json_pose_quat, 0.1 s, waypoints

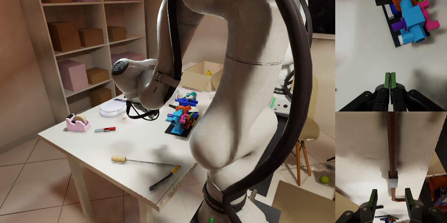R 260 -673 62, 6 51 -86, -99 13 1, 47. L 434 266 155, 9 -55 -83, -99 6 -14, 0. Camera -104 936 642, 49 -73 -48, -83 -55 -1
{"right": {"position": [0.260, -0.673, 0.062], "rotation": [0.197, -0.635, 0.725, 0.181], "gripper": 0.047}, "left": {"position": [0.434, 0.266, 0.155], "rotation": [0.160, 0.639, -0.711, 0.245], "gripper": 0.000}}

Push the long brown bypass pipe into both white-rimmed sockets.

{"right": {"position": [0.256, -0.657, 0.030], "rotation": [0.185, -0.636, 0.727, 0.181], "gripper": 0.046}, "left": {"rotation": [0.160, 0.638, -0.712, 0.247]}}
